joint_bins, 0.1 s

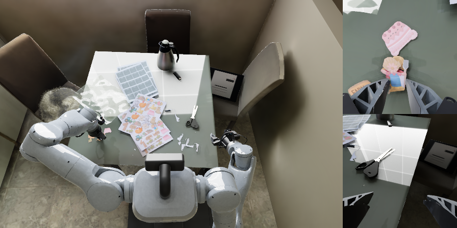R joints -119 -79 124 -134 -1 50 49, 352 -294 89, 76 25 -60, 28 -96 -3, 79. L joints 137 37 -94 -96 -89 38 -19, 357 406 17, 1 0 -100, -56 -83 -1, 22. Camera -133 -20 1183, 49 0 -87, 0 -100 0

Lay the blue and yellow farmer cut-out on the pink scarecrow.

128 128 128 128 128 128 128 255 129 128 128 128 127 128 128 115
